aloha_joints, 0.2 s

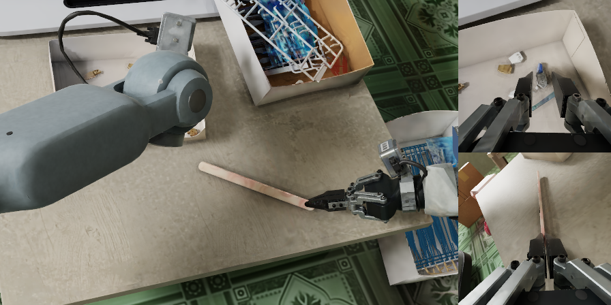R joints -34 32 -31 74 59 -6 -58, 418 -174 14, 13 89 -45, 81 -35 -46, 3. L joints 10 -63 48 -82 -91 25 -48, 641 29 21, 65 -14 -74, -21 -98 0, 22. Camera 3 199 855, 50 -26 -83, -13 -97 22
[0.167, -1.108, 0.839, -1.434, -1.594, 0.432, -0.832, 0.22, -0.588, 0.553, -0.539, 1.296, 1.031, -0.107, -1.016, 0.03]

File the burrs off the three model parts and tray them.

[0.157, -1.106, 0.862, -1.433, -1.607, 0.415, -0.831, 0.25, -0.566, 0.579, -0.545, 1.242, 1.058, -0.168, -1.069, 0.01]
